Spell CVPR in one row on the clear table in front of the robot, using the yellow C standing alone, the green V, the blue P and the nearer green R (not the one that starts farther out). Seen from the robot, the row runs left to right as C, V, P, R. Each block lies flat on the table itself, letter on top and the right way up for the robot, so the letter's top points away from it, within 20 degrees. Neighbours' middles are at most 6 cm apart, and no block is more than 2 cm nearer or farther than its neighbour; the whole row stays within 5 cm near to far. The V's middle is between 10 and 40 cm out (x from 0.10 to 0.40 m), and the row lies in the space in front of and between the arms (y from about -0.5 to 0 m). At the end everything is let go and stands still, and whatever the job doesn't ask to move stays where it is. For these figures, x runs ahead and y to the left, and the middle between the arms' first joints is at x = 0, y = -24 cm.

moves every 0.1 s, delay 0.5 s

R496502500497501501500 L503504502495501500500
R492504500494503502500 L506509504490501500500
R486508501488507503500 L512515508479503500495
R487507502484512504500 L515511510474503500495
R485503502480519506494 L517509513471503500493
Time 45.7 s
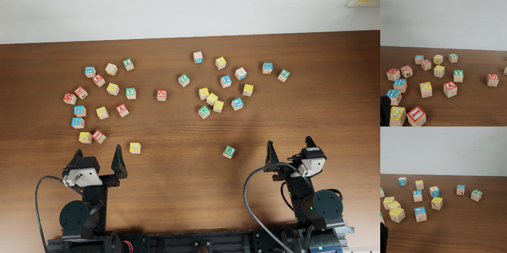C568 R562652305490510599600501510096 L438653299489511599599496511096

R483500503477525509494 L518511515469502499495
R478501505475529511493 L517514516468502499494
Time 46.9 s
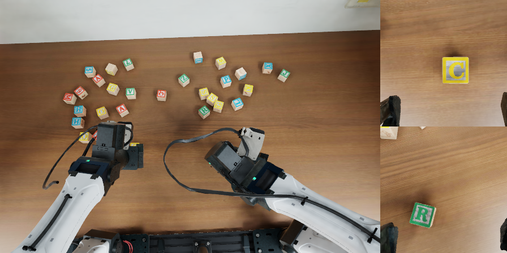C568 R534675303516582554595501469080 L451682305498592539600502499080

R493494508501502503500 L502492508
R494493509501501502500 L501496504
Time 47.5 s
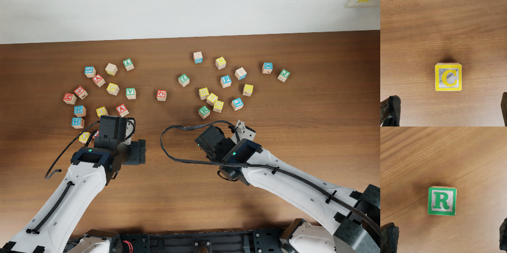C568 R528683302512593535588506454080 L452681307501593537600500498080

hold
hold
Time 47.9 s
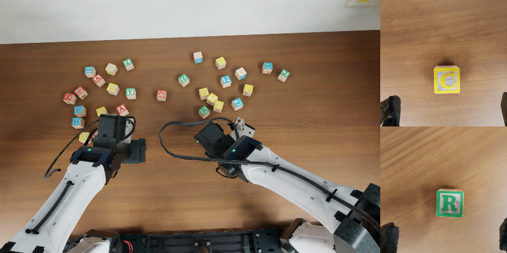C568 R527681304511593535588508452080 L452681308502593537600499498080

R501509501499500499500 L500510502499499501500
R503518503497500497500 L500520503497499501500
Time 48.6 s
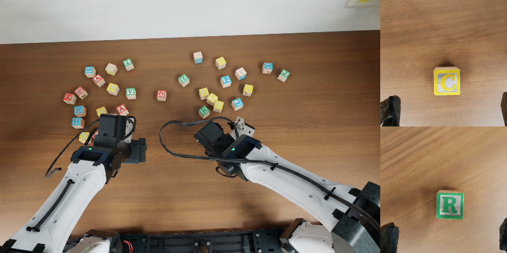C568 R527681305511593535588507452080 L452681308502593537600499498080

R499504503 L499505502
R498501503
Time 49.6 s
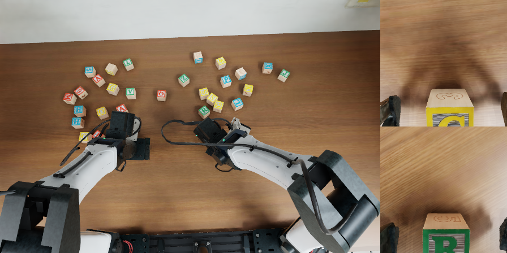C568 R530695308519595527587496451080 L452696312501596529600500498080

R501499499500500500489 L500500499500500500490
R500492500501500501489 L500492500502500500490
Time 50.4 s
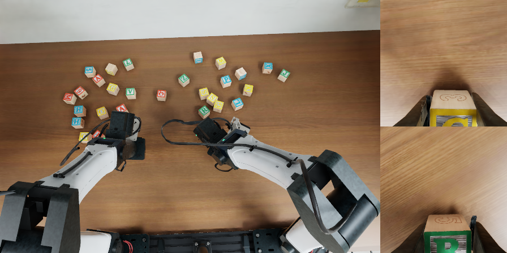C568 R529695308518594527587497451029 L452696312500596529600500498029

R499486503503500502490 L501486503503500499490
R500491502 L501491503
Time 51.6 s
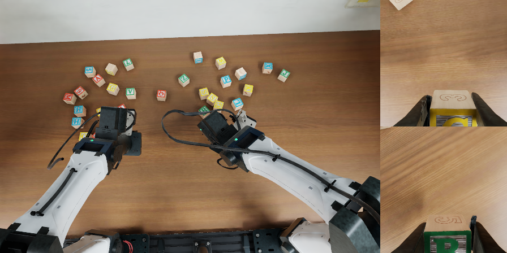C568 R528680310511593536587508452029 L452680314502592540600499498029

R484499496499490498490
R466500492498478496490
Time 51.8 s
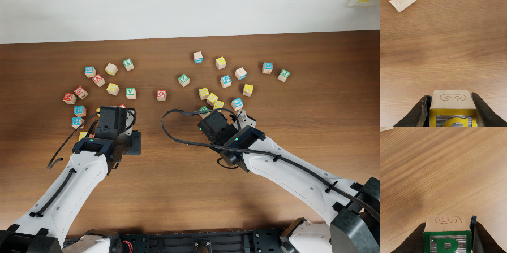C568 R528680310511593536587509452029 L452680314502592540600499498029

R451504486496468494490
R448517484494462492490
R452530483492460491490
R468543487493469493490
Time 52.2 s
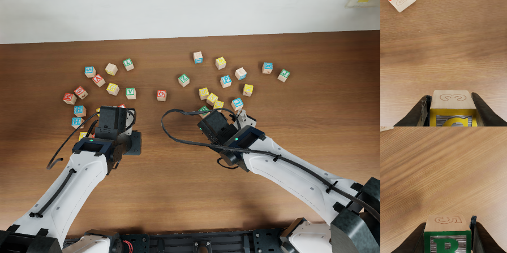C568 R528679310510593536588508453029 L452680314502592540600499498029

R481549490495477495490
R495546490495486495490
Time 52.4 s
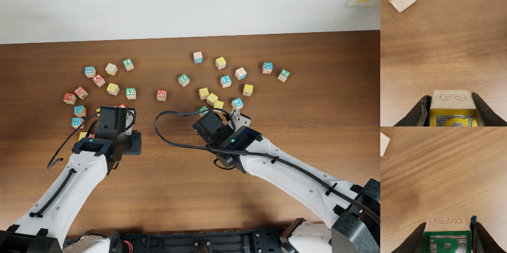C568 R522677310507592538592508463029 L452680314502592540600499498029

R506546484493491493490
R506535484494495494490
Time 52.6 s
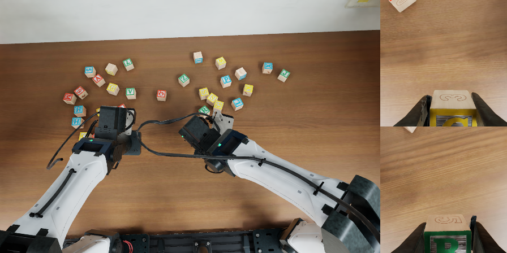C568 R514678308503593537598504481029 L452680314502592540600499498029

R506526485494496495490
R505521486495497496490
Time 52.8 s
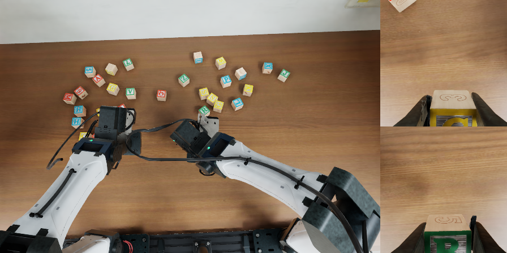C568 R507683308498593537600504496029 L452680314502592540600499498029

R505520486495498497490
R505520486495498497490
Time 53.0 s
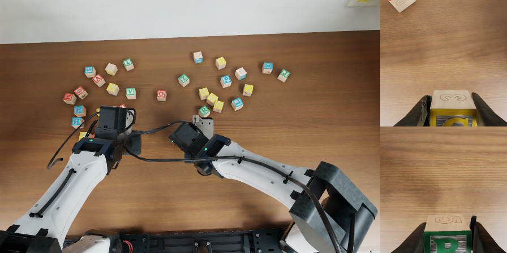C568 R506687309497593537600503502029 L452680314502592540600499498029

R505520486495498496490
R504516488496498497490
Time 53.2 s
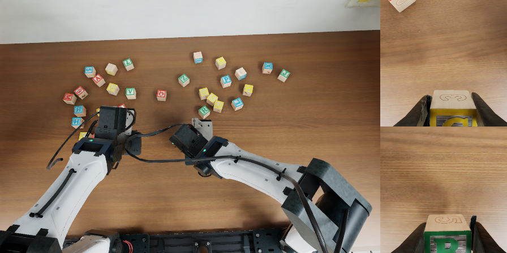C568 R506690308497593536600502504029 L452680314502592540600499498029

R502509493498499498490
R501503497
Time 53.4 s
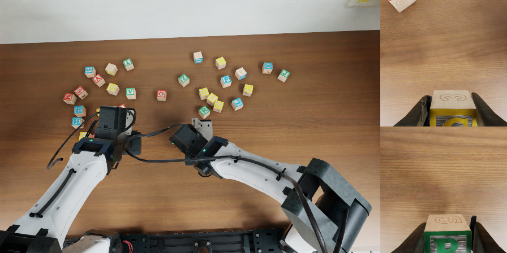C568 R506690308497593536600501504029 L452680314502592540600499498029

hold
hold
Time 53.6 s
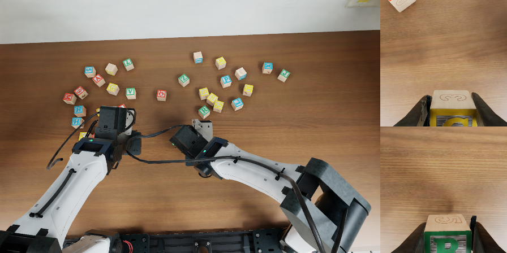C568 R507692307498594535600501505029 L452680314502592540600499498029

hold
R500501500500500500516
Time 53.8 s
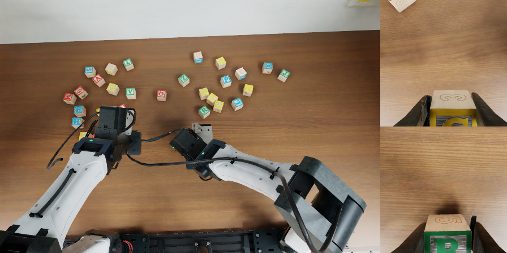C568 R508694305499595533600499506029 L452680314502592540600499498029

R500500500500500500516
R500490501501500502510
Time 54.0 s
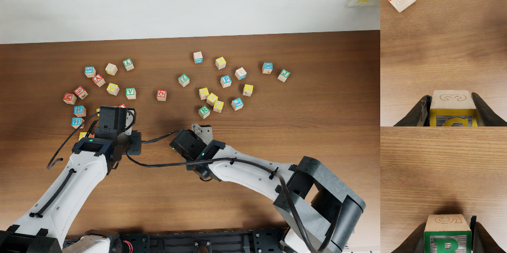C568 R508695305499595532600499506029 L452680314502592540600499498029

R500480501503500504500
R500466501505500506500
R499452501507500509500
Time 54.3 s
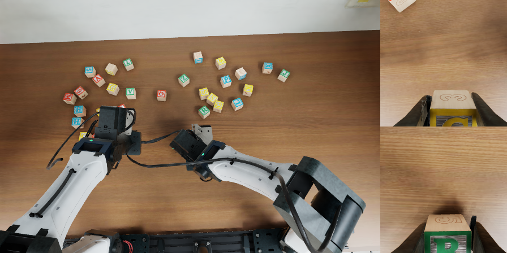C568 R508695305499595532600499506031 L452680314502592540600499498029

R501454512505499507500 L508500495499499501490
R506462521503498504500 L516500490498498501490
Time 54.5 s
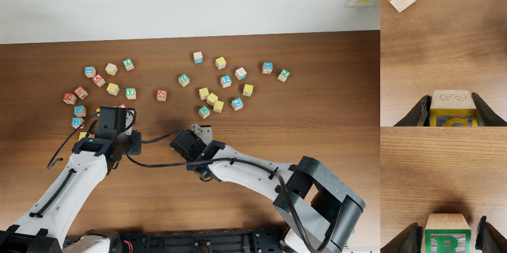C568 R508695305499595532600499506043 L452680314502592540600499498029

R513471543501495502500 L532501481496496501490
R516469564502493502500 L542503474494493501490
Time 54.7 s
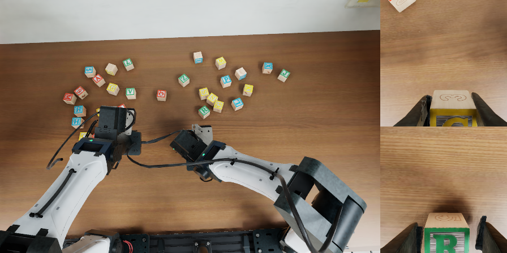C568 R508694304499595533600499506044 L452680314502592540600499498029

R519473574501490501506 L539513476494490501490
R521482574500487499506 L530522483495487501490
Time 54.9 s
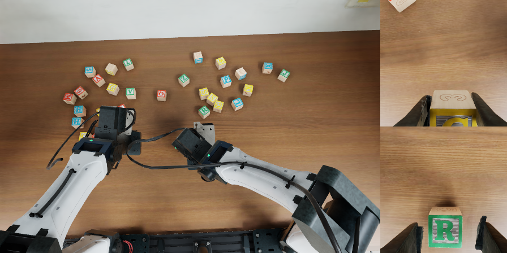C568 R508687304495593535600503506044 L453680314502592540600499498029

R521487573499485499506 L514535490496488502490
R521488573499485499500 L503545493496490503490
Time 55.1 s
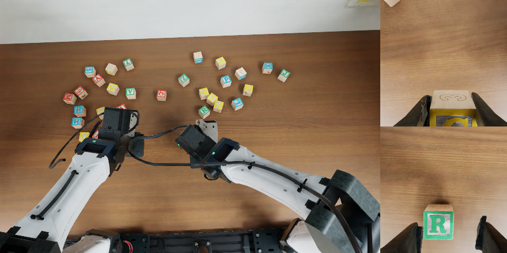C568 R510684306495594534600502507044 L456680312503593537600499496029

R520489574500485499500 L494544490495492504490
R521491575501485500500 L490541484493495505490
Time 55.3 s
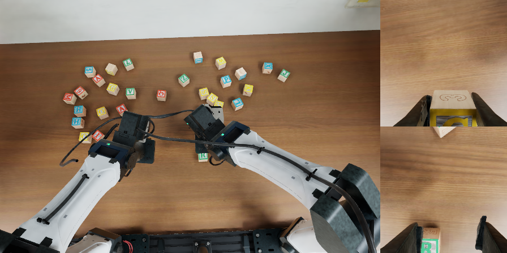C568 R514680317494593535600504507045 L465681307503594533600499495029

R520496573501485500505 L491529486495497505490
R520500570501486500505 L492521487496498504490
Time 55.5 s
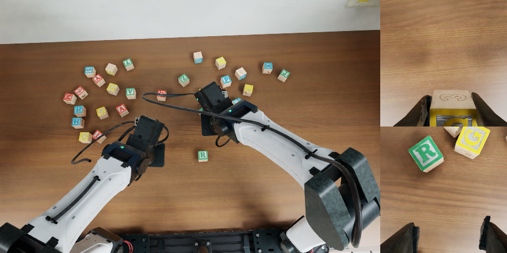C568 R518679329494594533599502510050 L471682305503595533600497498029

R513504553502489501500 L492518487496498504490
R507506538502491501500 L492517487496498504490
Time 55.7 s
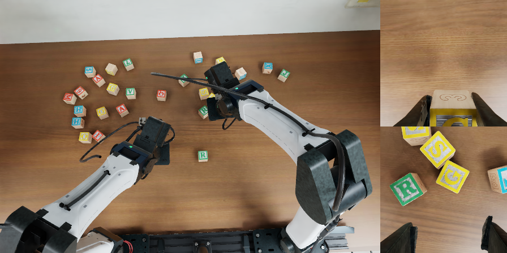C568 R522679338495595531599501514052 L473685307503594534600496502029

R501500520502494501500 L492517487496498504490
R499493513502496502500 L492517487496498504490
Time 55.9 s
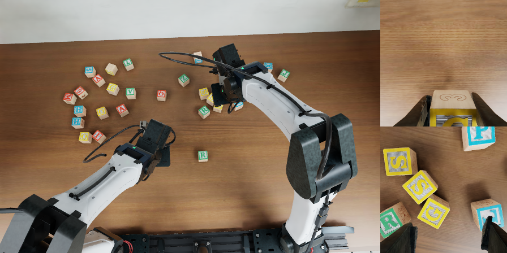C568 R525679350494595530598500519052 L472691306502595532600497504029

R501489509502498502500 L494513489496498504490
R501488509503499503500 L497507494498499503490
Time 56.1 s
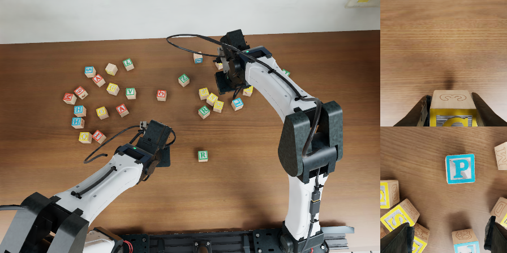C568 R530682364493596528597499526057 L472692306502595532600496504029

R502491508502499502500 L499502498
R502492507 L498501498
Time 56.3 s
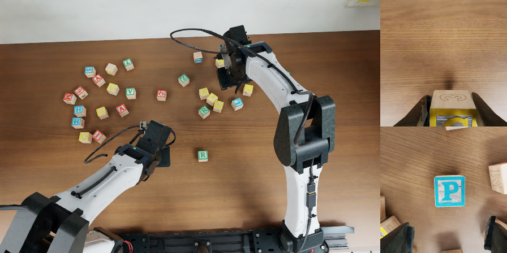C568 R531685368493596527596499530057 L472692306502595532600497504029

R502492507 L499501498
R502496504 L500501498
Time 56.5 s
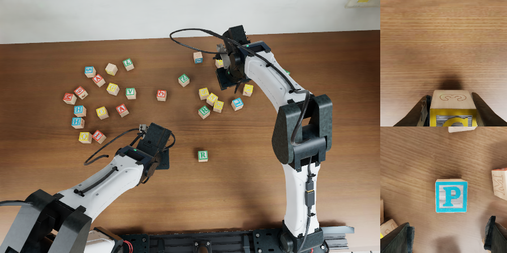C568 R531685369493596527595499532057 L471695304500595530600499505029

R501499501
hold
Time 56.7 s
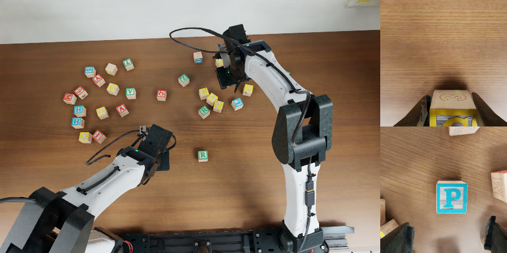C568 R530685369492596527595499532057 L470695304498596529600500506029

hold
hold
